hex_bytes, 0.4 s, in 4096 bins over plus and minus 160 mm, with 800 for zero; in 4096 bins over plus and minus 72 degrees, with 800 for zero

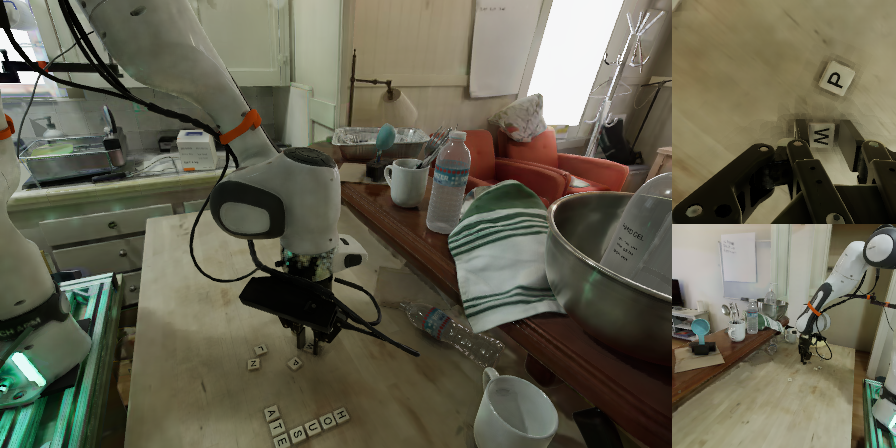R -35 463 425, 0 100 0, -92 0 39, 29. Camera 477, 1 46 89, 100 -3 0

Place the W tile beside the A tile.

8057FD8008018037FCFF3
